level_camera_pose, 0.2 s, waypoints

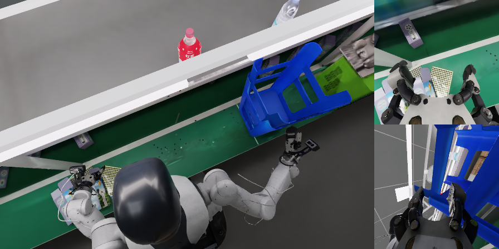R 564 951 222, -6 -65 76, -3 76 65, 62. L -545 1114 40, -11 59 80, 99 2 12, 120. Camera 1336, 0 97 26, 100 0 0
R641738305494435576497576565062 L364778260489559580599502512120

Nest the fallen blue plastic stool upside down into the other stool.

R642738305495436576497577564063
